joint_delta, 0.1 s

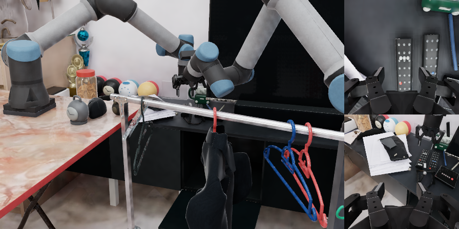R joints -118 -44 107 -202 -111 17, 298 60 797, 65 45 -61, 58 -82 0, 57. L joints -224 -29 65 -125 -90 -53, 657 146 654, 0 1 -100, 16 -99 -1, 59. Camera -1286 -336 1213, 91 26 -32, 27 -96 0

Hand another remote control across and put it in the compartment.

R500500500500500500501 L500509501485499496500
